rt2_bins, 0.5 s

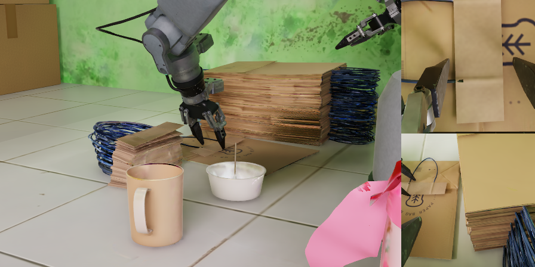R 308 -210 236, 81 14 -57, 17 -99 0, 101. L 503 14 21, 3 -47 -88, -100 -6 0, 58. Camera -311 948 341, 65 -72 -23, -74 -67 0

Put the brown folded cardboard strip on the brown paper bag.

0 128 128 128 128 128 128 0 127 141 151 151 98 61 109
